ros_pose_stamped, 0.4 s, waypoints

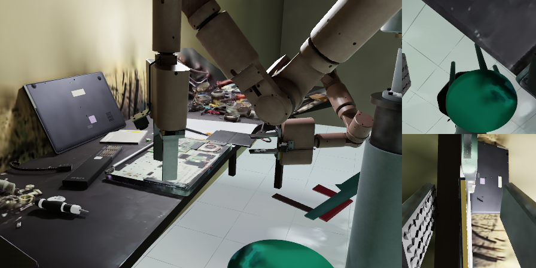R 395 -63 10, 88 47 -3, 2 2 100, 42. L 438 413 121, 5 0 -100, 65 -76 3, 82. Camera 141 915 364, 39 -87 -31, -91 -41 0
right_pose: {position: {x: 0.3946, y: -0.0634, z: 0.0101}, orientation: {x: 0.368, y: 0.615, z: 0.596, w: 0.362}}
right_gripper: {position: 0.0420}
left_pose: {position: {x: 0.4383, y: 0.4127, z: 0.1210}, orientation: {x: 0.937, y: 0.349, z: 0.025, w: 0.009}}
left_gripper: {position: 0.0820}

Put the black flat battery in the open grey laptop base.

right_pose: {position: {x: 0.4067, y: -0.0632, z: 0.0121}, orientation: {x: 0.366, y: 0.615, z: 0.597, w: 0.362}}
right_gripper: {position: 0.0407}
left_pose: {position: {x: 0.4385, y: 0.4127, z: 0.1210}, orientation: {x: 0.937, y: 0.349, z: 0.025, w: 0.009}}
left_gripper: {position: 0.0810}
